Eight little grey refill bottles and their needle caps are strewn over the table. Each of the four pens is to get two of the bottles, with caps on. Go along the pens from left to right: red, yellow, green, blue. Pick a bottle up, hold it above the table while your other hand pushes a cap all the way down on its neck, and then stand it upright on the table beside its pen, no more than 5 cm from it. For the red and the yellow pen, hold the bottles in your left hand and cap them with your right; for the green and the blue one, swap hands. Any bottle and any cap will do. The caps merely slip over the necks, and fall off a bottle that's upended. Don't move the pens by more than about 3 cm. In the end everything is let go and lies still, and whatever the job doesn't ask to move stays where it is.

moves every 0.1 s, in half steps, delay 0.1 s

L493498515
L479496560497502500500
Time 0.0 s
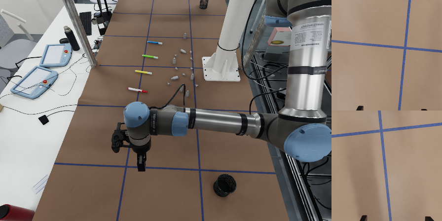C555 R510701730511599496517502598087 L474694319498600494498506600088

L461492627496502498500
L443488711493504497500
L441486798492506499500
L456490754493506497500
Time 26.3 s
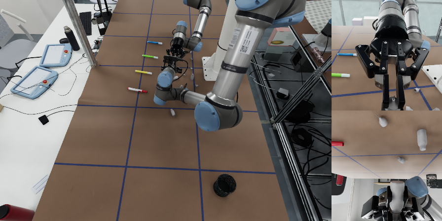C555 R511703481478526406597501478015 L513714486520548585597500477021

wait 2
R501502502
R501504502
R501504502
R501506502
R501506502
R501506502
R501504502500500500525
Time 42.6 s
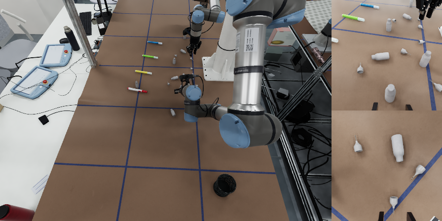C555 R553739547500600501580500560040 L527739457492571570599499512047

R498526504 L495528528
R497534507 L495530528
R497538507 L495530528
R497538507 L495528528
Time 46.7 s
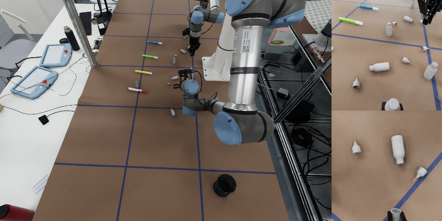C555 R552741548500600500580500560015 L526739468491571570599500512021

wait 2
R499502496
R495502486496502501490
R488504469490506503490
R478506449482510503490
R470506428476514505490
R461504408467518506490
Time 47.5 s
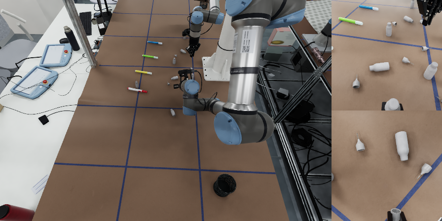C555 R551741545499600496581503558015 L526739468491571570599500512021

R453502391460522506490
R446496376454526508490
R439490367449528507490
R434480360443530506490
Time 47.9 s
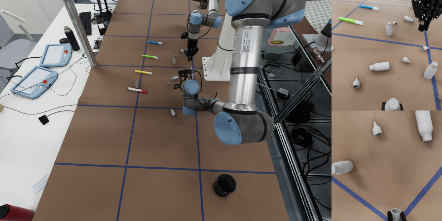C555 R546741532495598481586514550015 L526739468491571570599500512021

R432470357439532504490
R430460358435532502490
R428448362431532500490
R428438369429530497490
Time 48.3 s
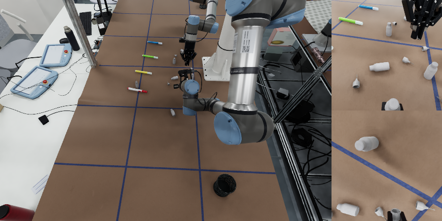C555 R538738515489590458591526533015 L526739468491571570599500512021

R430428378428528495490
R432420391427526494490
R437414405427524491490
R443408420429522490490
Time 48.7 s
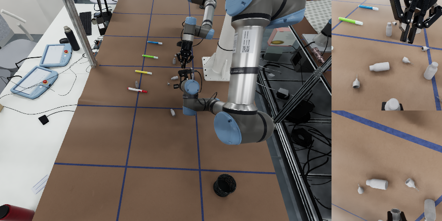C555 R529730500484574435594532513015 L526739468491571570599500512021

R448406434430520489490
R453406448433516489490
R458408462437514488490
R464414474440510489490
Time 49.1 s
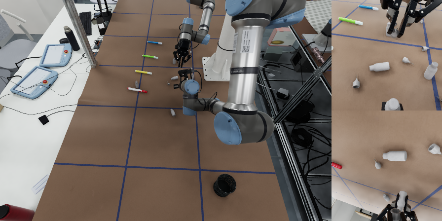C555 R523719491480553417596529496015 L526739468491571570599500512021

R469420485447508489490
R474430491453506489490
R479440498461504491490
R484452502468502493490
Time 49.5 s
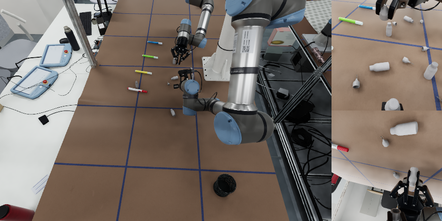C555 R519709488479534408597522486015 L526739468491571570599500512021

R488466501476502495490
R492478503485502496490
R496488501490502497490
R496494501
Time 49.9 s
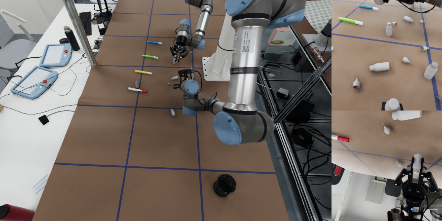C555 R518704488479524405597518483015 L526739468491571570599500512021

hold
hold
hold
L496494515506504498490
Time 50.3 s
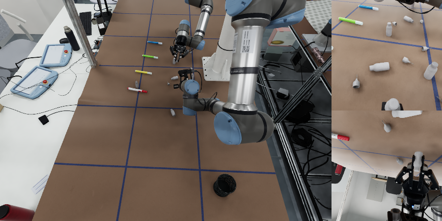C555 R517704488479522405597517482015 L526739468491571570599500512021

L483478554516514496490
L463450606530528493490
L440418646543542494490
L426390664546554496490
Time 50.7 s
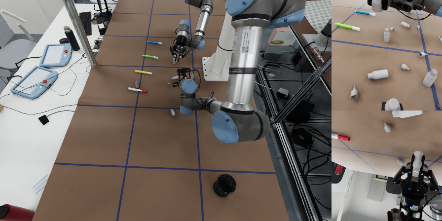C555 R517704488479522405597517482015 L524737474496567575600498507021

L422376655546558502490
L433390619535550504490
L453420578524536505490
L470450544514522502490
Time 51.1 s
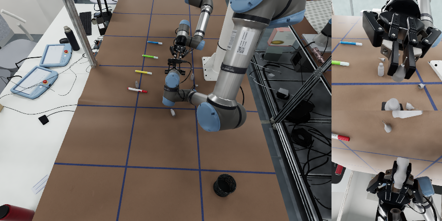C555 R517704488479522405597517482015 L516724492514552584599498485021

L484474522507512503490
L490486510503506500490
L494494505
L496498501
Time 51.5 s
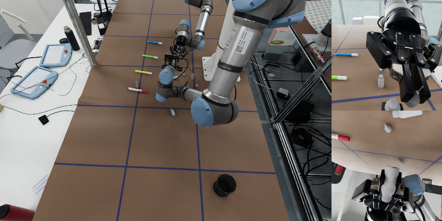C555 R517704488479523405597517482015 L514719496520548585597500477021

hold
hold
hold
hold
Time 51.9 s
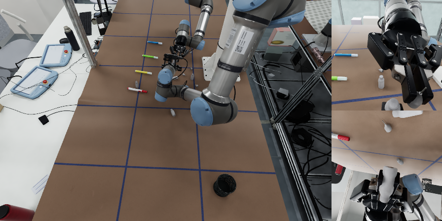C555 R517704488479522405597517482015 L513719497520548585597500477021

hold
R500504503504496512490
R498508504509494523490
R495512506513490535490
R493516507516490543490
R489514508514488544490
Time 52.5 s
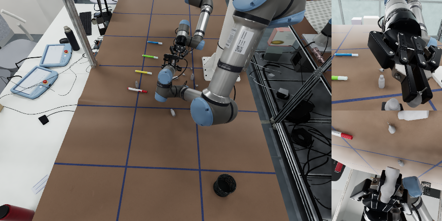C555 R517704489479523405596525485015 L513719496520548585597500477021

R486514508513488542490
R487510507509492533490
R486510505506494523490
R488506504504496512490
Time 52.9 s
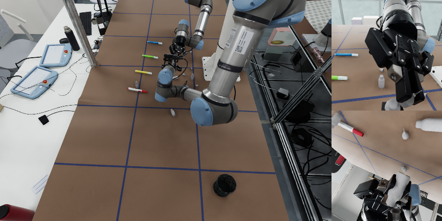C555 R516706490479525405590542491015 L513719496520548585597500477021

R490502503502498506490
R488502501
R488502501
R488502501
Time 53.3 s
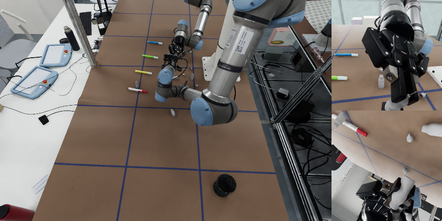C555 R515706490479525405589545493015 L513719496520548585597500477021

R490502503
R491502501
R491502501
R493504500
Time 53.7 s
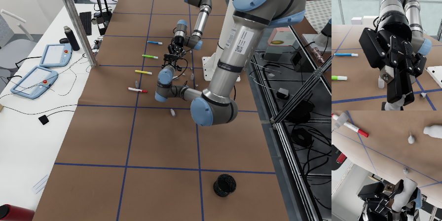C555 R514707490479525405589545493015 L513719496520548585597500477021

R491504501
R491506501499502496490
R491508504500504493490
R491506504500504493490
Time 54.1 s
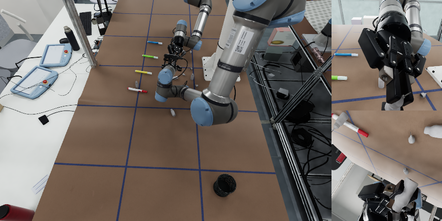C555 R513707490480525405589545493015 L513719496520548585597500477021

R491506504496508481490
R491506504492510469490
R491506504493510470490
R491508504492512461490
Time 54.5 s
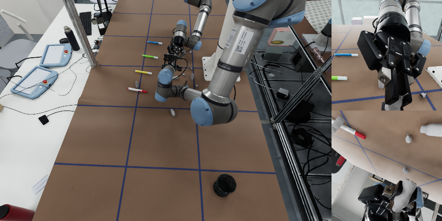C555 R513707491479525405592538490015 L513719497520548585597500477021

R491508504490514455490
R491508504491516450490
R492508503489516447490
R495508504492514454490
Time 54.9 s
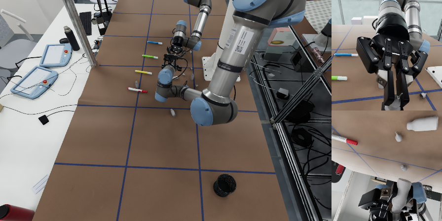C555 R512707491479525405596521484015 L513719497520548585597500477021

R497510502493512463490
R497508502495508476490
R498506501498504487490
R500506503500502493490
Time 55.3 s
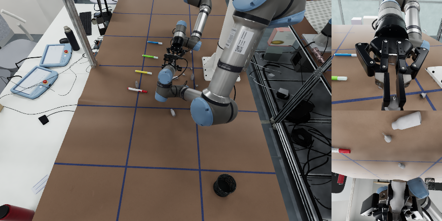C555 R512708491478525406598504479015 L513719497520548585597500477021

R500506500
R500506500
R500506500
R500504500
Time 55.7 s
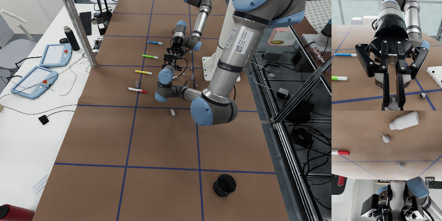C555 R512708491478525406598502478015 L513719497520548585597500477021

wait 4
R501502502
hold
R501504502
R501506502
R501506502
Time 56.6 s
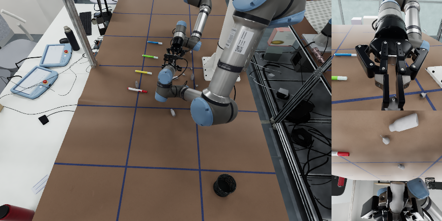C555 R512709491478526406598502478015 L513719496520548585597500477021

R501504502
R501502502498500501525
R501502502498500501525
R500500500500500500525
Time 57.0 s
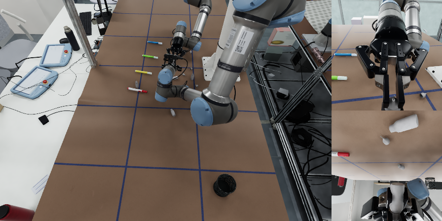C555 R512709491478525406598502478015 L513719496520548585597500477021

R500498500500500500525
R504490505500500500523
R504480509500500500508
R505470514
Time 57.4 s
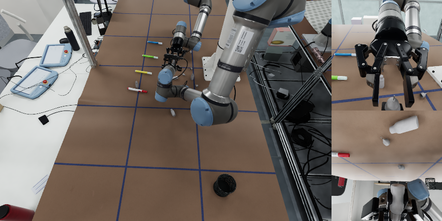C555 R512709492478525406598502478039 L513719496520548585597500477021

R503466515
R503462515
R501460512
R501468509
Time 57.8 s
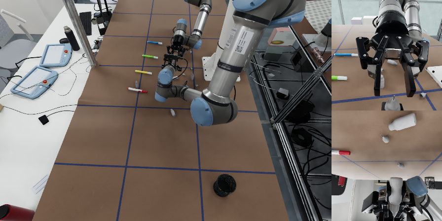C555 R513706493478526406598502478039 L513719496520548585597500477021

R499476506
R500484503
R498490501
R498492501
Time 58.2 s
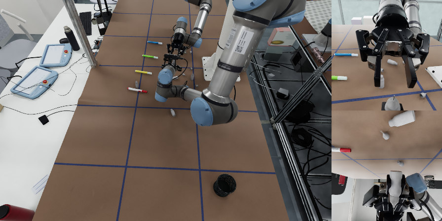C555 R513703494478526406598502478039 L513719496520548585597500477021

R498494501
R498494501
R500496500
hold
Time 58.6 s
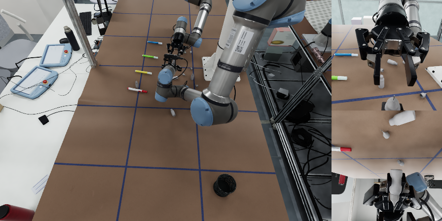C555 R513703494478525406598502478039 L513719496520548585597500477021

hold
L487504499499494498490
L454518498494478495490
L405538492485456489490
L348564477477430485490
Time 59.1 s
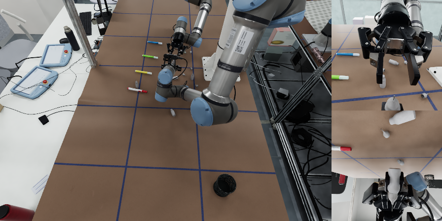C555 R513702494478525406598502478039 L511719497518549586598499480021

L293586452469406481490
L251602418466386480490
L297584424472406485490
L285586393472398488490
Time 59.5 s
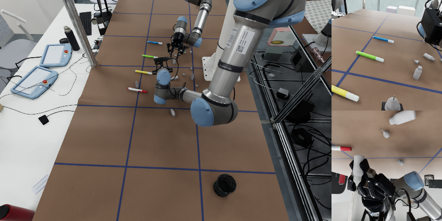C555 R513702494478525406598502478039 L489728493492558581598491516021

L283584366473394493490
L329566386479416495490
L326562364480412500490
L339552355481416504490
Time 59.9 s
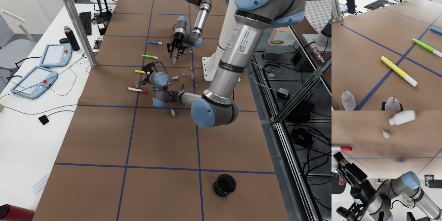C555 R513702494478525406598502478039 L464738480464567565583491555021

L352544353483420507490
L382532373486434508490
L420522410489456505490
L455512444495474504490
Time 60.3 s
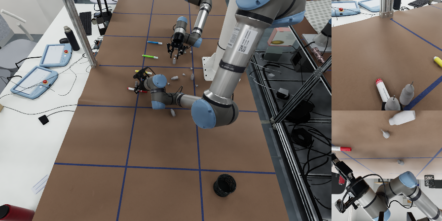C555 R513703494478525406598502478039 L447743464445570546562497579021

L477508468497486502490
L488504484498492501490
L496504491
L498504494
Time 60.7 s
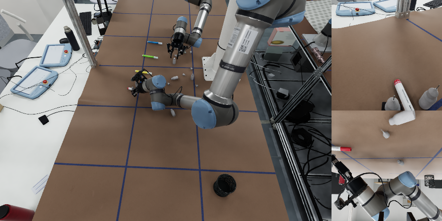C555 R513703494478525406598502478039 L442744459440570540555500584021

L500502497
hold
hold
hold
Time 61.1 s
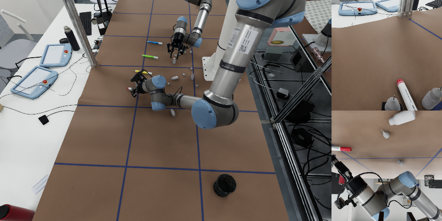C555 R513703494478525406598502478039 L442744458440570538554500584021

L502500503
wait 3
R500502503504504485500 L501506502
R499504506511508470500 L500512500
R501506509516514457500 L500518500
R499508513521516448500 L498522501
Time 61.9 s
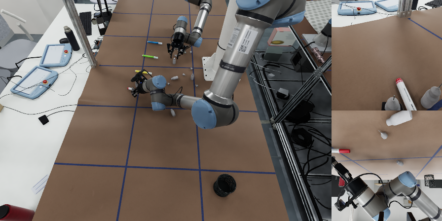C555 R513703494478528406597497477039 L443745458440570539554500584021

R499508516524520444500 L497522500
R499508516524522441500 L497520500
R499508516524524441500 L497516500
R499508516525526442500 L497512500
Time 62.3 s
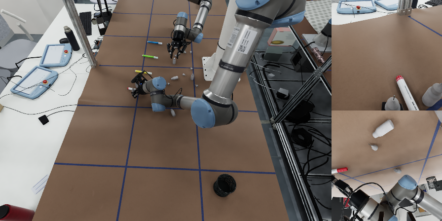C555 R513704495480541411592478469039 L443747458440570539554500584021

R499510516524528444500 L497508500
R500510517525530445500 L497506500
R500510517525534445500
R500508517526534447500
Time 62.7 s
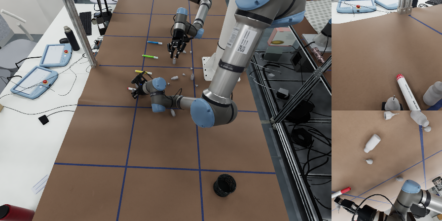C555 R513705497481554418581461456039 L443749458440570539554500584021

R500508517527536449500 L500500500500500500514
R499506516525538450500 L500500500500500500513
R501506514527540451500 L500500500500500500513
R501506514528542453500 L500500500500500500513
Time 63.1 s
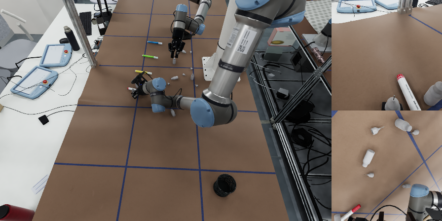C555 R513706499483567428563451440039 L442749458440570539554500584022

R501506514526542454500 L500494500500500500510
R501506514527544456500 L500488500
R501506514527546459500 L500482500
R501506514528546460500 L499476498
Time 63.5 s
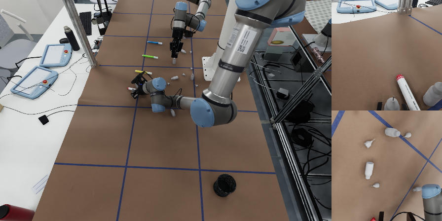C555 R514707500486578439541448425039 L442748459440570539554500584034

R499504516529548462500 L499474496
R500504517529548462500 L498472497
R500504517529550465500 L499470496
R502504516530552466500 L499470496
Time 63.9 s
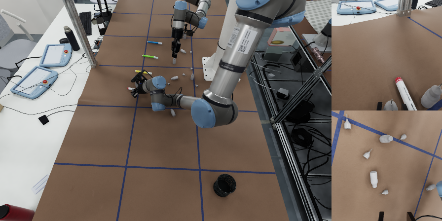C555 R514708502489586451517453413039 L443746459440570539554500584034

R501504514529552469500 L499470496500500500513
R501504514531554471500 L498470497500500500513
R501504514532554472500 L498470497500500500513
R499506516531554475500 L498472497500500500513
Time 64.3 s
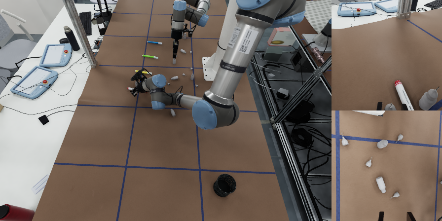C555 R514709503492593464492464407039 L443742459440570539554500584039

R499506513525542480500 L498478497
R499504513523540484500 L499478496
R499504513522538486500 L499480496
R498504511521536488500 L499480496
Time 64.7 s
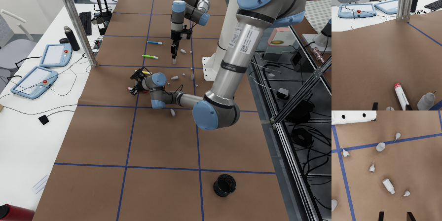C555 R514709505495597477471476407039 L443739459440570539554499584047

R500504510520532490500 L500482497
R499504508517528493500 L500482497
R500502507515524494500 L502484496
R500502507513522493500 L502484496
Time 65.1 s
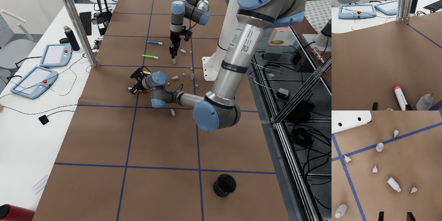C555 R514710506496599485457485411039 L443737459440570539554499584047

R501504504511518495500 L502486496
R501504504511518495500 L503488498
R501502504509514496500 L503490498
R501502504508512497500 L503492498
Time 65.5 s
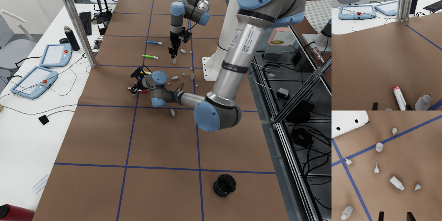C555 R514710507498599490450490414039 L443736459440570539554499584047

R500502503508512497500 L503492498
R500502503508512497500 L503492498
R500502503508512497500 L503492498
R500502503508512497500 L505492496
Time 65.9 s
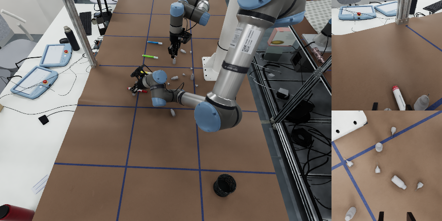C555 R514710507499600493445494416039 L444735459440570539554499584047

R501502504508512497500 L506494498
R501502504507512500500 L506494498
R501502504507512500500 L506494498
R500502503507512500500 L507494500
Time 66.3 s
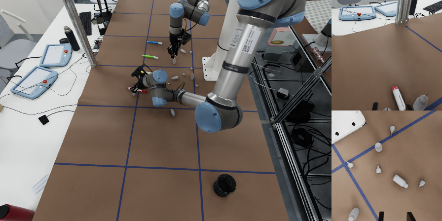C555 R514710507499600496441497419039 L444734459440570539554499584047

R501502502508510497500 L507494500
R501502502506508498500 L506496498
R501502502504506499500 L504498499
hold
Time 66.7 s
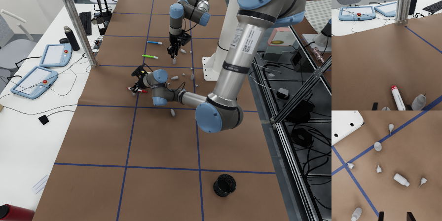C555 R514710508500600499438499422039 L445733459440570539554500584047

hold
L521508509499506498500
L582526539495526496500
L669548578491552494500
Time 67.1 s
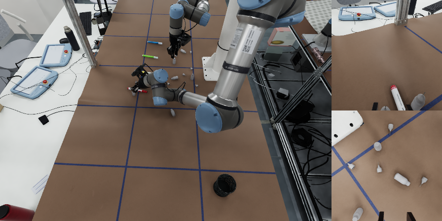C555 R514710508500600500437500422039 L446734459440570539555500584047

L771564616489582491500
L739554599491572494500
L806550610493592493500
L732532579495570496500
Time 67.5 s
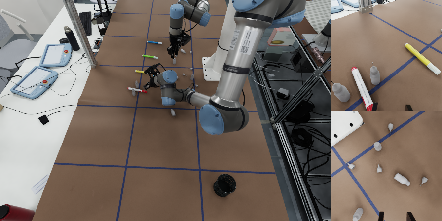C555 R514710508500600500437500423039 L470740470454573550575501567047

L796524585498586497500
L726512561500566497500
L782502563504582499500
L714496543504562499500
